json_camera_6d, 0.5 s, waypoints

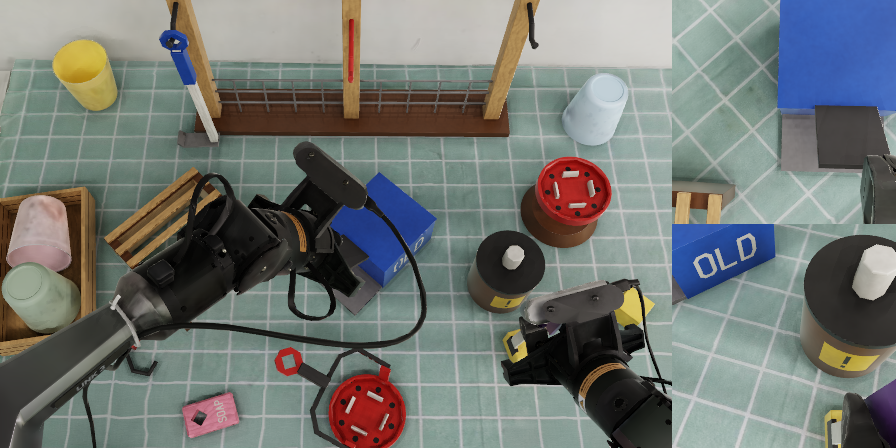R 228 109 763, -14 -29 95, 96 -26 6, 30. L -7 22 772, 34 4 94, 73 61 -29, 0. Camera 862, -2 -41 -91
{"right": {"position": [0.228, 0.109, 0.763], "rotation": [-0.225, -0.923, -0.313, 0.965, -0.256, 0.060], "gripper": 0.030}, "left": {"position": [-0.007, 0.022, 0.772], "rotation": [0.590, -0.788, -0.178, 0.733, 0.614, -0.292], "gripper": 0.000}}

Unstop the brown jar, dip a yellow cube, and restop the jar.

{"right": {"position": [0.247, 0.074, 0.712], "rotation": [-0.176, -0.942, -0.284, 0.981, -0.191, 0.026], "gripper": 0.023}, "left": {"position": [0.043, 0.035, 0.776], "rotation": [0.509, -0.732, -0.452, 0.649, 0.672, -0.357], "gripper": 0.048}}
